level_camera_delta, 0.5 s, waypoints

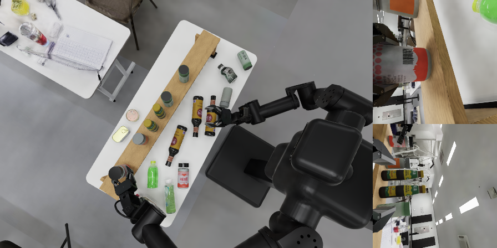R 102 895 171, -96 -28 5, 3 8 100, 72. L -318 928 -102, -47 51 72, -84 0 -54, 62. Camera 1124, 0 99 14, 100 0 0

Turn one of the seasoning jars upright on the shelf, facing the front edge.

R500500500500500500501 L499447500501500500479
